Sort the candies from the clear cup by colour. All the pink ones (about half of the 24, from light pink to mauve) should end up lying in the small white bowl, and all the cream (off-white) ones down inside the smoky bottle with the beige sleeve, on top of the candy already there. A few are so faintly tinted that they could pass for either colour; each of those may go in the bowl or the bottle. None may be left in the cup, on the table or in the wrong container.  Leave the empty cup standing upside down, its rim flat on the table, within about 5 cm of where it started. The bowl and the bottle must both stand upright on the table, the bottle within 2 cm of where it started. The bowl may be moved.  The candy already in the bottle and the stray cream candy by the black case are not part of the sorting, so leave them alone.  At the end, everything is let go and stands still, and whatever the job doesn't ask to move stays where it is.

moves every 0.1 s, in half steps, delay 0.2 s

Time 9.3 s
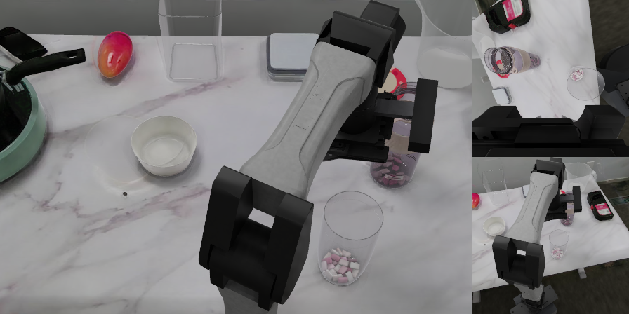C552 R534682397516597520472524407043

R524516493492530506500
R514516495492518504500
R508514496492510504500
R508516496492506504500
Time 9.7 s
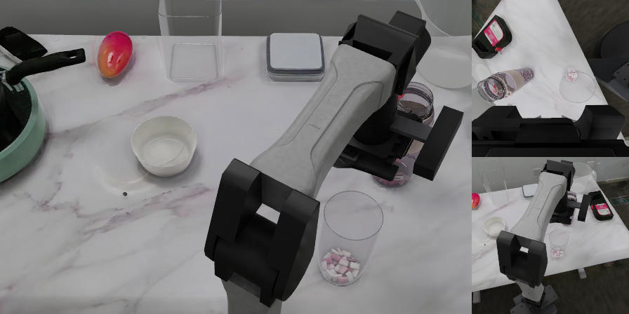C552 R539683395516598514449520416043

R508516496492504502500
R506516496492504502500
R506516496492504502500
R506516496492504502500
R506516496492502502500
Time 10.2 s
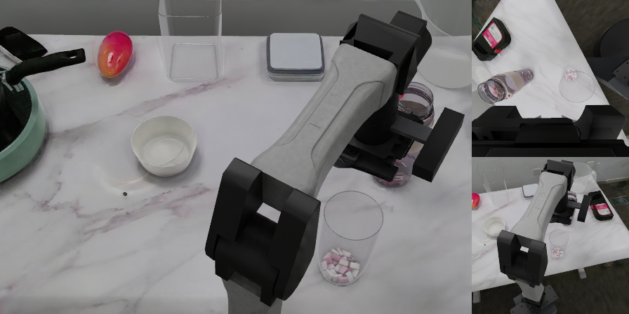C552 R540683395516598514447520417043

R506516496492502502500
R506516496492502502500
R506516496492502502500
R506516496492502502500
R509518489495502510500
R515520483495502516500
R524524470504502534500
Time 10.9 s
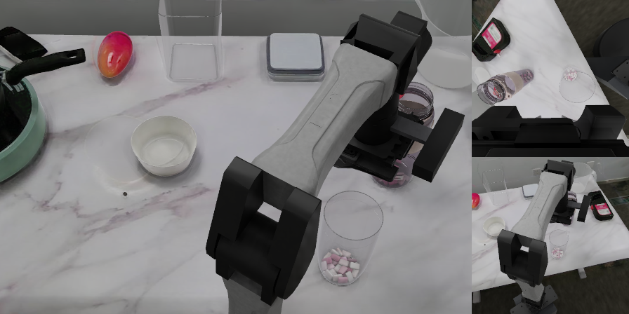C552 R540684395515598512446519418043

R526532462513498549500
R520546465515494551496
R502562474515490549500
R483570489509488542500
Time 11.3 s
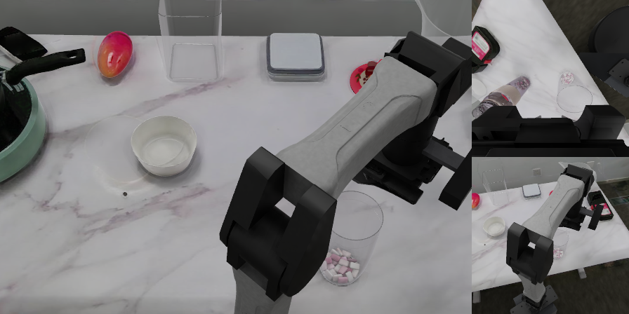C552 R548687389503599513438512423043

R482568497506488532500
R480560501501490522492
R482556499499494516492
R484542497499496512500
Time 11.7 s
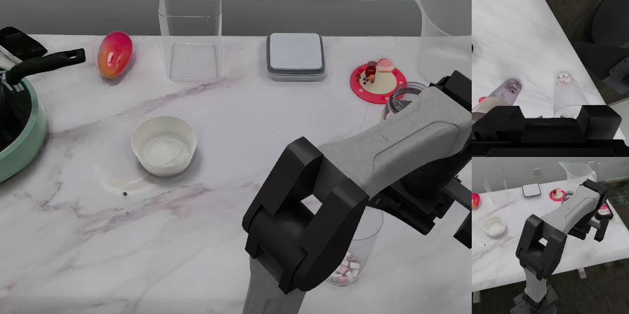C552 R550697386485598516438503422036

R484528497499496510500
R486520497500496508500
R486518497500496508500
R486518495498496508500
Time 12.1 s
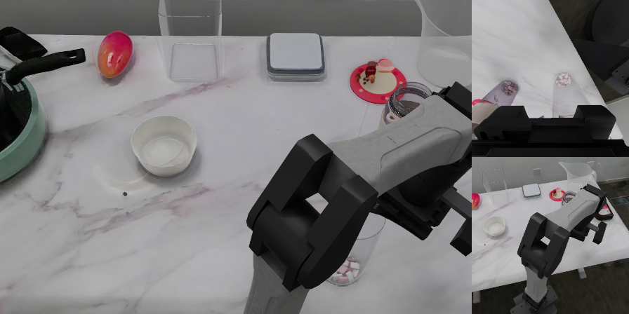C552 R549701386483597516438502422031

R486518495498496508500
R486518495498496508500
R486518495498496508500
R486518495498496508500
R486518495498496508500
R490514497500496506500
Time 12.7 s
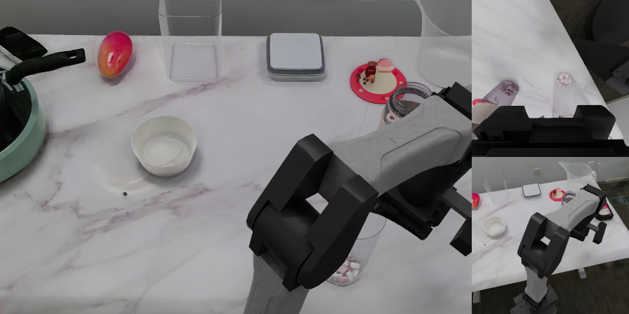C552 R549701387482597516438502422031

R494508498
R498504498
R498504498
R498504498
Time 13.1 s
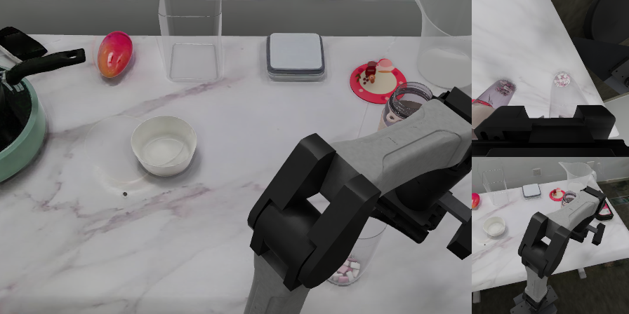C552 R548702386480597516439500421031

R498506498
R500506498
R500504498
R500506498
R500504498
R500506496
R500504498
R500504498498500502469
R500506496498500502469
R500504498498500500485
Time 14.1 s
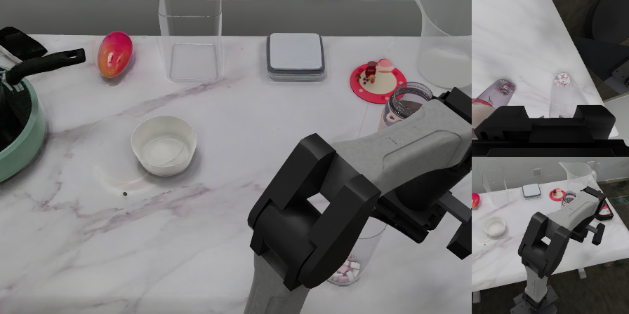C552 R548702386479597516439500420023

R500504496498500500490
R500504496498500500490
R500504496498500500490
R500504498
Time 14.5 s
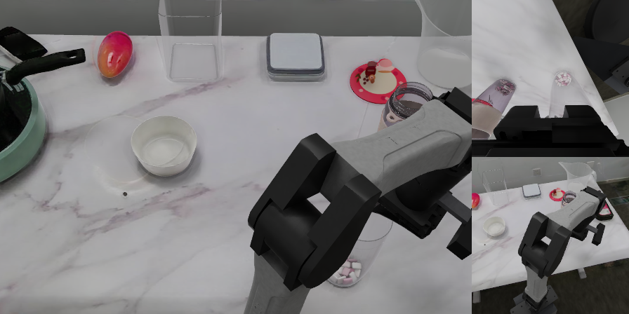C552 R548702386479596516439500420010

R500504496
R500504496
R500504498
R500504496
R500504498
R500504496
R500504496
R500504496
R500504496
R500504498
R500504496
R500504498
R494496504494500494490
R489490511489500491490
R485464515491500485490
R481438521495498478490
R462438538494484466491
R445444553491472456492
R425456555489462449492
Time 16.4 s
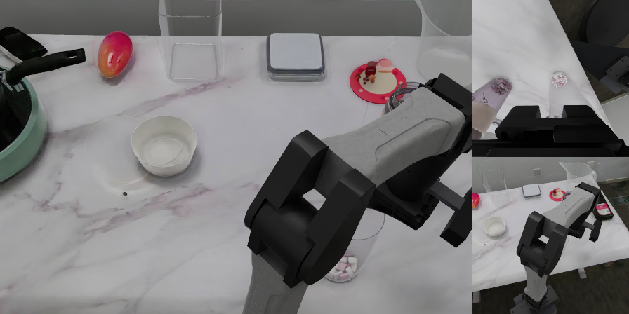C552 R544701388483598509443497418008

R425466549489462445492
R432472540493462442492
R438474540496462440493
R440476536500460440493
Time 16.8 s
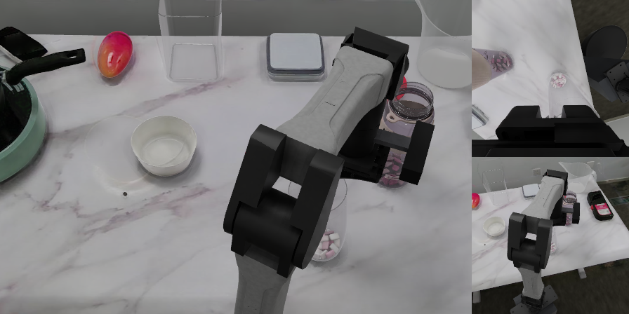C552 R529700397501600497467497406008

R442480534502458440493
R444486531506458440493
R446494529509456441493
R449506521511456443493
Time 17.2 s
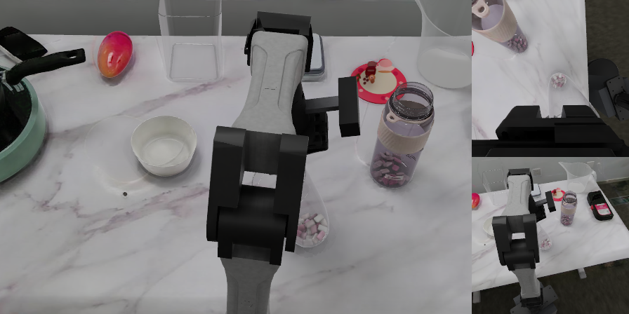C552 R514700401528596496495497400008

R451514515513454443493
R455514511517454445493
R456510509521452445493
R462504508527452448493
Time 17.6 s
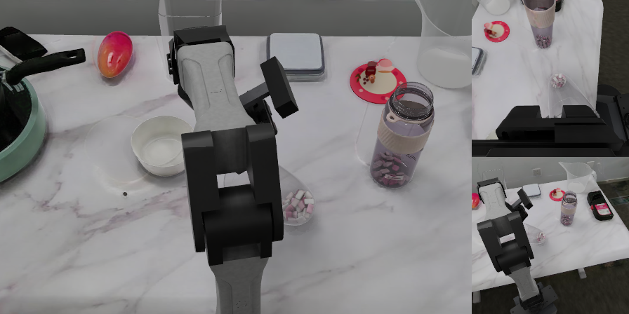C552 R501705405551585510524498403008

R464500508531448450493
R466500506533448454493
R466502502531446454493
R470510498531446456493
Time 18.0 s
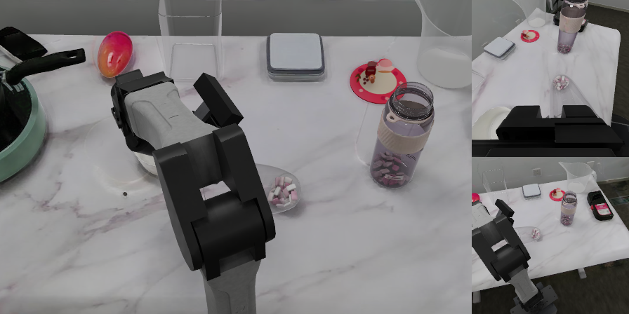C552 R492712406563568537550500414007

R474516496530444458493
R483522489526446458493
R489530481519448457493
R499532476511454457493
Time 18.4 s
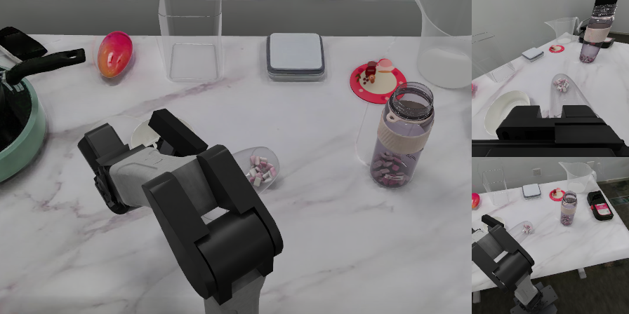C552 R484719409557545569574510433007

R506534474503458458493
R509532477496468462493
R507534480488476467493
R501526484487482477493
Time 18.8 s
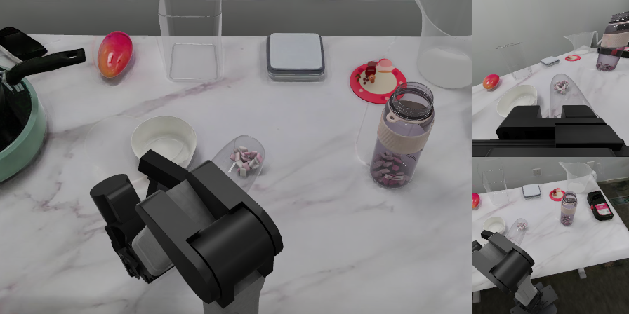C552 R482723408544525587587513453007

R497520488489488485493
R493516490489490491493
R492514492492492494493
R492512492494492496493
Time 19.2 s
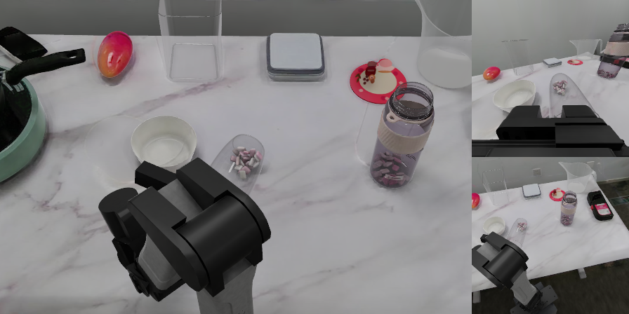C552 R483725406541522589590503458007

R492512492494492496494
R492512492494494498493
R492512494494494498493
R492512494494494498493
